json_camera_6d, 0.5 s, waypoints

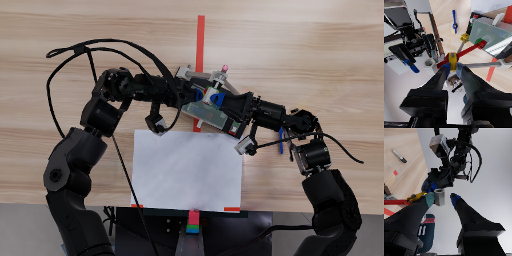R 45 -61 959, -96 -27 0, 1 -6 -100, 34. L 13 -75 1004, 83 8 55, -53 -20 82, 11. Camera 1209, 0 -7 -100
{"right": {"position": [0.045, -0.061, 0.959], "rotation": [-0.271, 0.961, -0.062, 0.013, -0.061, -0.998], "gripper": 0.034}, "left": {"position": [0.013, -0.075, 1.004], "rotation": [-0.178, 0.976, 0.126, -0.530, -0.203, 0.823], "gripper": 0.011}}

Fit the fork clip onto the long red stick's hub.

{"right": {"position": [0.069, -0.052, 0.961], "rotation": [-0.278, 0.958, -0.063, 0.002, -0.065, -0.998], "gripper": 0.037}, "left": {"position": [0.014, -0.076, 1.003], "rotation": [-0.169, 0.978, 0.125, -0.528, -0.197, 0.826], "gripper": 0.000}}
